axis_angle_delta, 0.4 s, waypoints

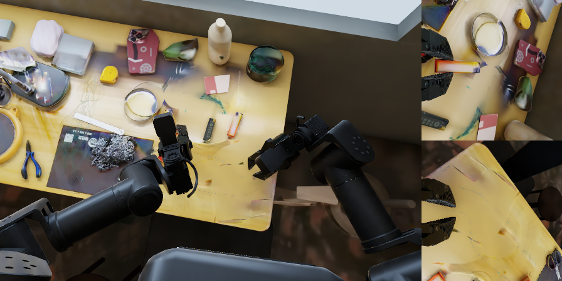R 283 -84 40, -35 34 -87, 70 72 0, 19. L 364 181 51, 58 27 -77, 43 -90 1, 22. Camera 179 31 928, 19 3 -98, 17 -98 0

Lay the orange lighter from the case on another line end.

right position: 0.1 0.0 0.1; rotation: 0.30 -0.95 -0.01 0.1; gripper: 1.8
left position: -12.5 -0.8 -1.0; rotation: 0.00 0.04 -1.00 32.7; gripper: 0.0
